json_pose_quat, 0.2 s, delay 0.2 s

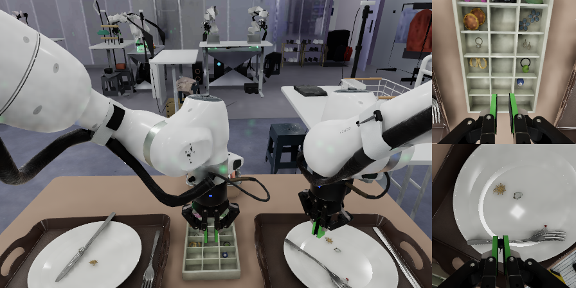R 418 -244 86, 1 1 -100, -80 -60 -1, 10. L 410 18 78, 0 1 -100, 4 -100 -1, 20. Camera -99 -4 572, 90 1 -44, 1 -100 -1
{"right": {"position": [0.418, -0.244, 0.086], "rotation": [0.005, -0.893, 0.450, -0.002], "gripper": 0.010}, "left": {"position": [0.410, 0.018, 0.078], "rotation": [0.003, -1.000, -0.022, 0.001], "gripper": 0.020}}

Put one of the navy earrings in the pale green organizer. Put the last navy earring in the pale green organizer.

{"right": {"position": [0.415, -0.131, 0.084], "rotation": [0.002, -0.966, 0.260, 0.000], "gripper": 0.000}, "left": {"position": [0.398, 0.127, 0.084], "rotation": [0.000, -0.999, -0.044, 0.001], "gripper": 0.029}}
